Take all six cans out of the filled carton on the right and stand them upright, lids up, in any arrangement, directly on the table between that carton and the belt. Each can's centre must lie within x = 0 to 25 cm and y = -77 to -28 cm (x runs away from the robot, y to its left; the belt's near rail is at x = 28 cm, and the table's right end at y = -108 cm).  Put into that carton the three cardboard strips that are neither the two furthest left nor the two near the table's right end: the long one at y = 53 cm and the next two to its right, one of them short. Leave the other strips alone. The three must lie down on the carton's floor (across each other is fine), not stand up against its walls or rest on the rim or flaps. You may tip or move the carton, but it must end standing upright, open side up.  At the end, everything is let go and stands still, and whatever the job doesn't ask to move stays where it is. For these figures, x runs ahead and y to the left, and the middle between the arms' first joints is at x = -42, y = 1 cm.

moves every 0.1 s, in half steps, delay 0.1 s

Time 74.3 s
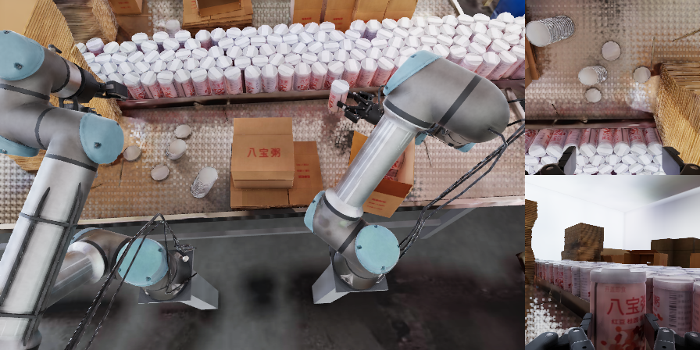C562 R569731458420501560560499580058 L395651390496587549400498496088

R495524512
R498512506
R500504502
R500502502
hold
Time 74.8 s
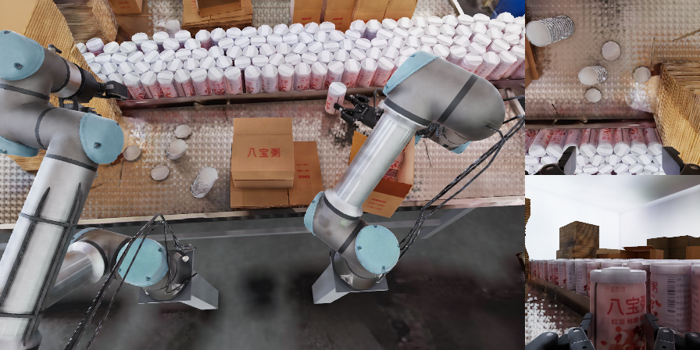C562 R568734459421500561561500579058 L395651390496587549400498496088

hold
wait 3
R500512500
R500524500
R500524500
R500526500
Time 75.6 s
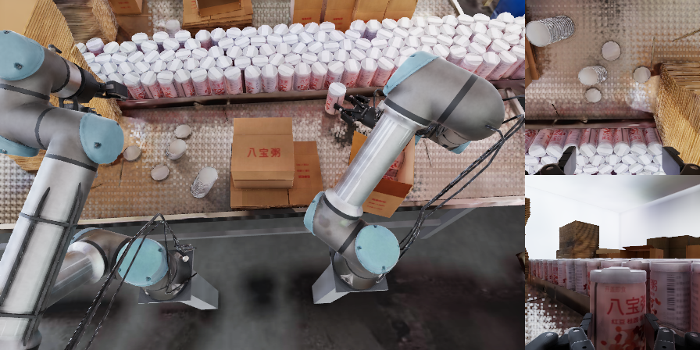C562 R568736459421500561561500579058 L395651390496587549400498496088

R500524500
R500522500
R500518500
R500514500
R500508500
